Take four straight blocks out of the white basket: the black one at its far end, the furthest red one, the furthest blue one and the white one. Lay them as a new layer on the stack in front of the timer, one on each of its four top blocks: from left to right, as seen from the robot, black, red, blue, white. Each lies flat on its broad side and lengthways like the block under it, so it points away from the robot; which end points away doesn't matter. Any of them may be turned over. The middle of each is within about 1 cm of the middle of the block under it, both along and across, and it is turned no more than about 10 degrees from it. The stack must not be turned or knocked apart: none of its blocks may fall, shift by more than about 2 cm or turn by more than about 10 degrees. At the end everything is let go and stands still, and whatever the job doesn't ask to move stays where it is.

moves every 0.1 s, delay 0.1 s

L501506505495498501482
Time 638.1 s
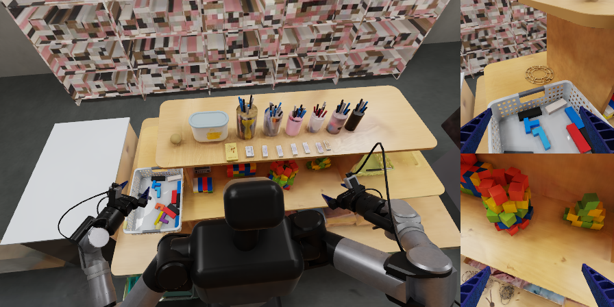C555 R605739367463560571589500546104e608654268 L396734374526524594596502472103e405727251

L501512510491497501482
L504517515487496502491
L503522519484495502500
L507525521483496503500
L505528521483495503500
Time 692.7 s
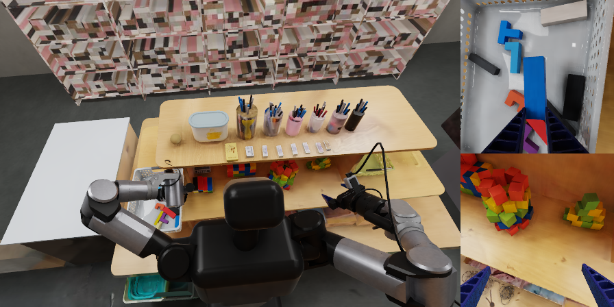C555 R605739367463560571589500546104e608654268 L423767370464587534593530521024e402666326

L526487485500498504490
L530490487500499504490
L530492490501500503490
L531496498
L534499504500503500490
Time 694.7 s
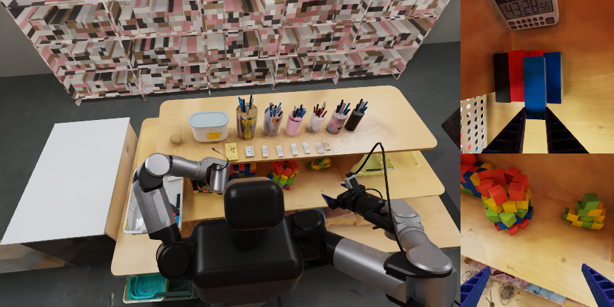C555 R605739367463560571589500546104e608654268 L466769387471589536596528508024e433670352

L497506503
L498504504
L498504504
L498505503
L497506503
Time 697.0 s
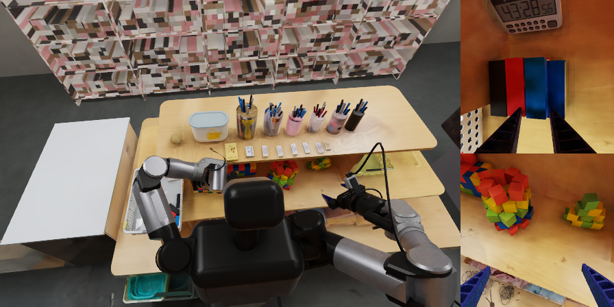C555 R605739367463560571589500546104e608654268 L464774390471589535596527509034e429677352

L495487488500507498505
L486487483499514496505
L478490479499516496500
L475491478499516496500
L480495483499511497500
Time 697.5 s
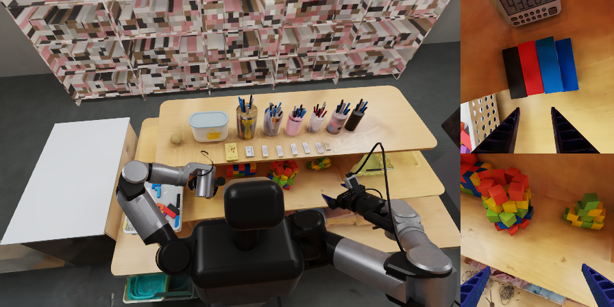C555 R605739367463560571589500546104e608654268 L458768382483591539597522490038e415672343

L479496485499510497500
L473495483499514497500
L474496485500511497500
L474497487501511497500
L469497489502514497500
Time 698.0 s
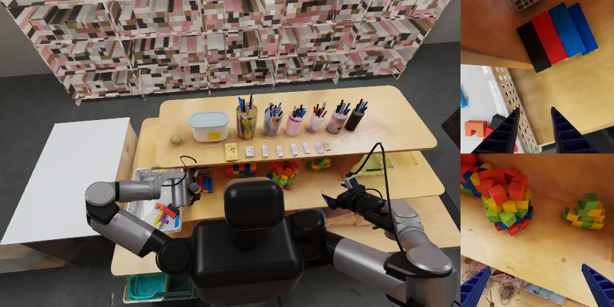C555 R605739367463560571589500546104e608654268 L446765374497591541593517468038e397671322

L473499491501510497500
L474500499502510497500
L470500508504513497500
L474501507503507498500
L478504513503507498500
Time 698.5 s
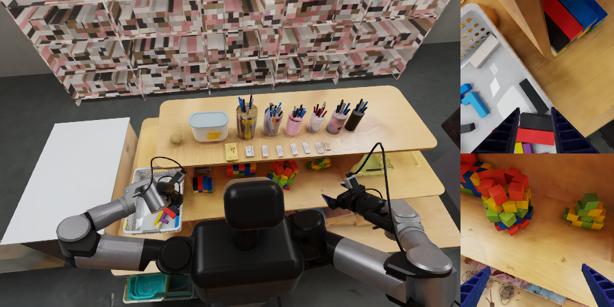C555 R605739367463560571589500546104e608654268 L432764373512589545584515447038e387674298

L479506522503512498500
L475507523503509499500
L479508525503508498500
L481510527502509498500
L479511530503509499500
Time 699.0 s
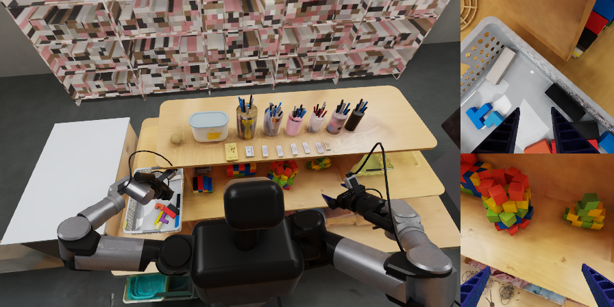C555 R605739367463560571589500546104e608654268 L423767384525585546572515432038e387675298

L482512531503509499500
L483514531502508499500
L486513530502507499500
L490512525502505499500
L494512520501504499500
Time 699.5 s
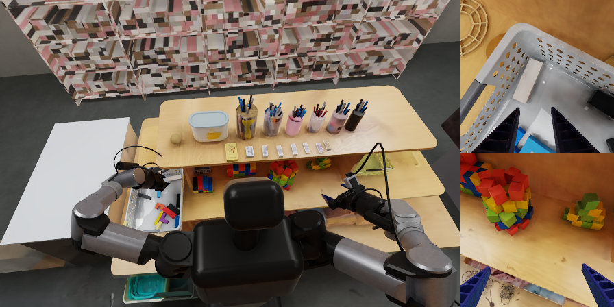C555 R605739367463560571589500546104e608654268 L415773399535582545560517422038e388680311

L496511516500503499500
L497509513501502499500
L498504508
L501504503
L503505502
